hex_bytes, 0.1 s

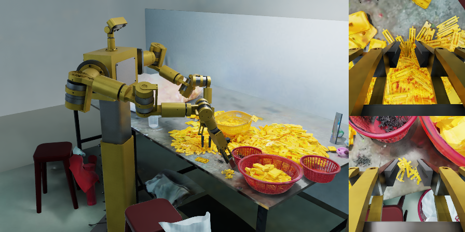R 284 809 1517, 42 89 18, 38 1 -92, 37. L 187 835 1789, -2 96 -28, -100 0 8, 28. Camera 873, 0 34 94, 100 0 0

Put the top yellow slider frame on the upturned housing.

7F28168138008008009897FD7FF80B800800800B0E
